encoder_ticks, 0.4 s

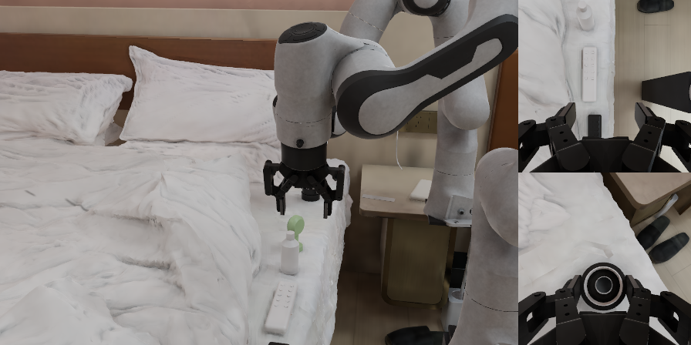R joints 4 13 4 -141 -28 134 106, 413 -327 110, -20 -36 -91, -87 49 0, 49. L joints -1 -35 12 -152 -9 115 58, 347 354 335, 0 -27 -96, -100 -1 0, 68. Camera 238 1247 734, 20 -92 -34, -98 -21 0
2094,2192,2099,449,1726,3572,3258,49,2040,1650,2184,315,1942,3362,2706,68

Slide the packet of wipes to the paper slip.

2090,2105,2104,430,1774,3512,3170,76,2040,1650,2184,315,1942,3362,2706,68
